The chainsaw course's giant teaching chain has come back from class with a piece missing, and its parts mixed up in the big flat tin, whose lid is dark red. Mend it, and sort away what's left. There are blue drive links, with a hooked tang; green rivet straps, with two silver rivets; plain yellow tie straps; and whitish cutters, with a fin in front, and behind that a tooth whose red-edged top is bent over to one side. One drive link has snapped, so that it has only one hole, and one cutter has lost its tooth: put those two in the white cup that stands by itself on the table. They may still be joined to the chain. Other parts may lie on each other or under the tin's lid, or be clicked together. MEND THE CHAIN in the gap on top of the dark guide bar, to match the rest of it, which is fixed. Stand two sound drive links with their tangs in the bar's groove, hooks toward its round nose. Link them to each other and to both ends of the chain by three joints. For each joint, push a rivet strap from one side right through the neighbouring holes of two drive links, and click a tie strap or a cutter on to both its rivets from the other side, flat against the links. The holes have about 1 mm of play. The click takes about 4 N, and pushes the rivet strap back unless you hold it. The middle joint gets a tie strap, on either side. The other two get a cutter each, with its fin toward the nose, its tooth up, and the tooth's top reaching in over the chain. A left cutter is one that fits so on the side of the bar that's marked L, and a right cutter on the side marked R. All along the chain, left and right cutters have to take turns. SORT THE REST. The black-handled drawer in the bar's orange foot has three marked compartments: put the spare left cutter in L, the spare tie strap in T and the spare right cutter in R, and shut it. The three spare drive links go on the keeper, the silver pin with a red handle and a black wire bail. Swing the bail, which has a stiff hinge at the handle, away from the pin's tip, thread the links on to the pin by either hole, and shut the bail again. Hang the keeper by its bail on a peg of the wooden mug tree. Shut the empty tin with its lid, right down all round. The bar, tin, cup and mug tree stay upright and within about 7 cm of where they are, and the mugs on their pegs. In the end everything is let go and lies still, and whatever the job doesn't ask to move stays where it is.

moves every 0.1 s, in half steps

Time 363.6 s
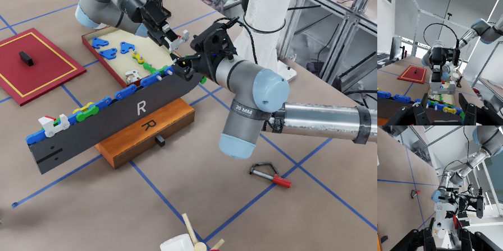C548 R494638437569528434497409458052 L498640440445528579572469562075

L494504510
L495504509
L495504509
L495504509
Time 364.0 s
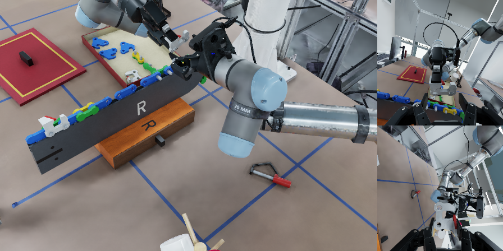C548 R494638437569528434497409458052 L498640441445528579572469562076

L495504509
L495504509
L495504509
L495504509
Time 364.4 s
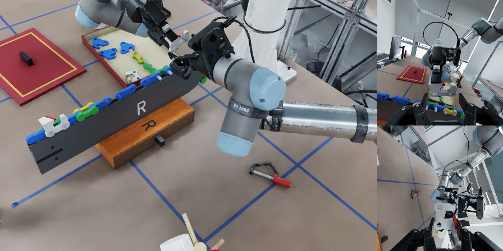C548 R494638437569528434497409458052 L497641442445528579572469562076

L495504509
L495502509
L495502509
L496502507
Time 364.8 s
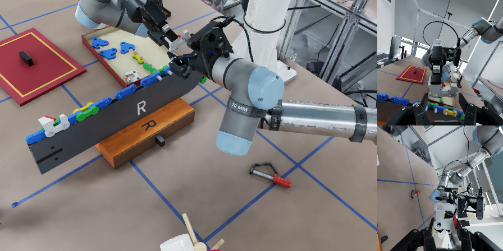C548 R494638437569528434497409458052 L496641442445528579572469562076

L498502506
L499502504500502500460
L500502503500502500460
L500502503500500500460
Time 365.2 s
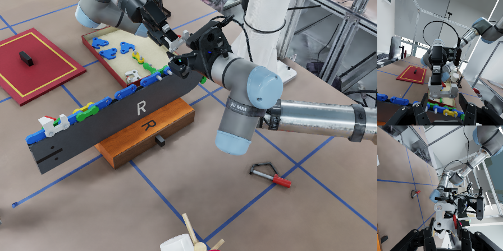C548 R494638437569528434497409458052 L496641443445528579572469562070

hold
L500500500500500500460
L500500500500500500460
L500500500500500500460
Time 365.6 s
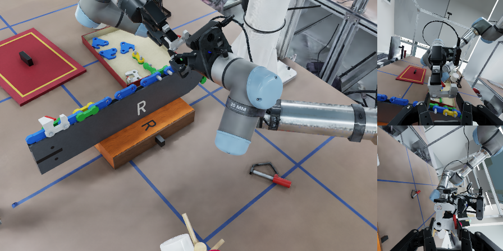C548 R494638437569529434497409458052 L496641443445528579572469562064

hold
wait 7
R500498500500500500514
R500498500500500500511
R500498500500500500511
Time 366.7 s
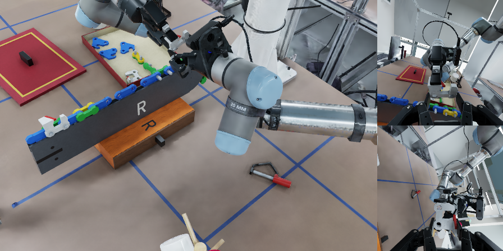C548 R494638437569529434497409458052 L496641443445528579572469562064

R500498500500500500511
R500498500500500500511
hold
hold
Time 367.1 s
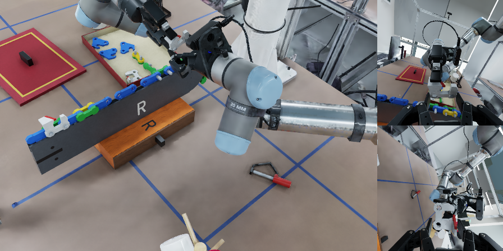C548 R494638437569529434497409458063 L496641443445528579572469561064

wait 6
R495498506
R488496511
R483494517
R479492521
R476490524
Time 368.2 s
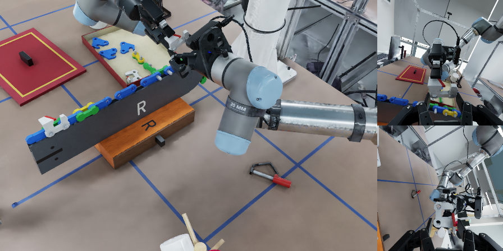C548 R493637438569529434497409458063 L496641443445528579572469561064

R475490526
R479490521
R466472536
R455452551
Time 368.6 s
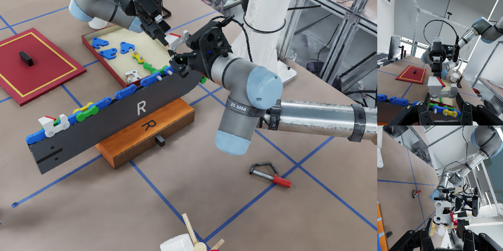C548 R490635442569529434497409458063 L496641443445528579572469561064

R458454548500500500460
R466462539500500500460
R479476527500500500460
R488488516
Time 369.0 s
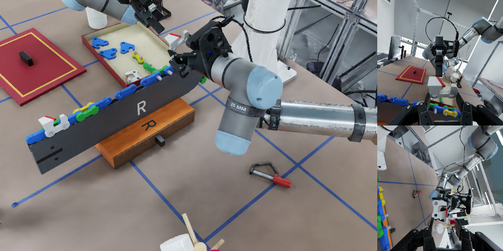C548 R485630446569529434497409458046 L496641443445528579572469562064

R495494509500500500460
R496498505500500500462
R499500502500500500476
R499500502500500500477
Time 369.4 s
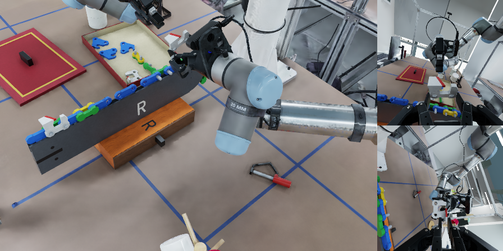C548 R485630447569529434497409458011 L496641443445528579572469562064

R500500500500500500483
R500500500500500500495
hold
R500506500504500498500
R499522504514506491500
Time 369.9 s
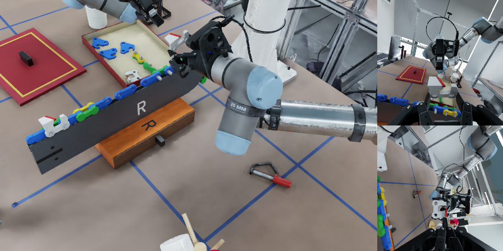C548 R485630447569529434497409458000 L496641443445528579572469562064

R496546507529512482500
R494576513546522471500
R493606520563532462500
R491630529578540454500
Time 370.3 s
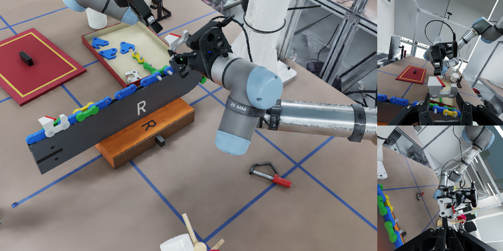C548 R484637449567533434484419444000 L496641443445528579572469562064

R490648539587546449500
R489658546591550447500
R488660553591554447500
R490654557586554450500
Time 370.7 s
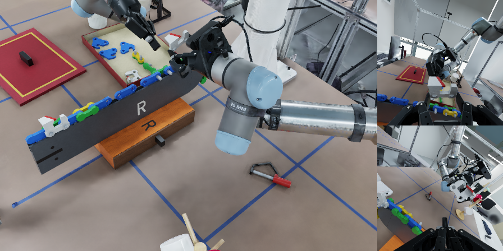C548 R482655454562543435456450425000 L496641443445528579572469562064

R490642557579550455500
R492620552567544463500
R494590540549532474500
R498560527531522482500
